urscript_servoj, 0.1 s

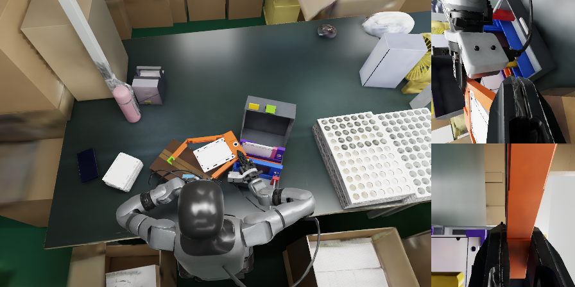R joints -50 -71 83 -31 -6 40 -44, 331 -122 168, 93 38 0, 0 0 100, 14. L joints -43 60 -45 -42 19 2 -39, 210 -33 165, 22 -84 -50, -29 44 -85, 1. Camera -131 -30 1120, 47 0 -88, -5 -100 -2
servoj([-0.8688, -1.2358, 1.4536, -0.5396, -0.1113, 0.6904, -0.7696]) # right
rq_move(211) # right
servoj([-0.7548, 1.0435, -0.7880, -0.7328, 0.3303, 0.0311, -0.6860]) # left
rq_move(251) # left

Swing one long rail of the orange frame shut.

servoj([-0.8688, -1.2358, 1.4536, -0.5396, -0.1113, 0.6913, -0.7694]) # right
rq_move(255) # right
servoj([-0.7492, 1.1007, -0.7538, -0.6346, 0.2681, -0.1069, -0.6430]) # left
rq_move(255) # left
